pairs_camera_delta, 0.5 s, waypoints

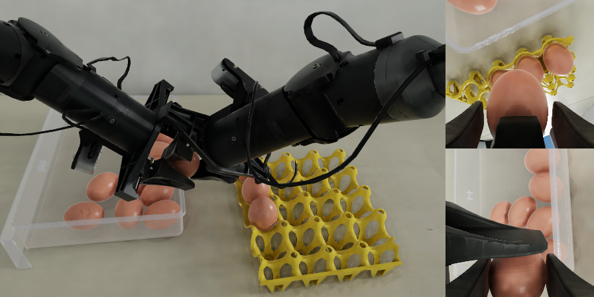R -51 18 476, -66 29 69, 73 47 50, 42. L -46 19 473, 68 48 55, 18 -84 52, 54. Camera 457, 1 -75 -66

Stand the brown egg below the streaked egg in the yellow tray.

R: position x=+55 y=+20 z=-22 rotation rx=-9.1 ry=+13.2 rz=-2.1 grip=-6 | L: position x=-69 y=-13 z=+12 rotation rx=+13.4 ry=+15.0 rz=+27.0 grip=+1
